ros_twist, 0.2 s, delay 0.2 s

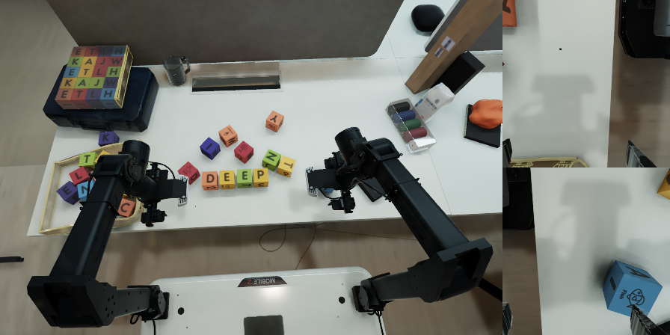R 285 -206 138, 0 18 -98, 100 1 0, 74. L 268 269 139, 0 -18 -98, -100 -1 0, 74. Camera 32 31 886, 41 -1 -91, -4 -100 0

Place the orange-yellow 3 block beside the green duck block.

finished: true
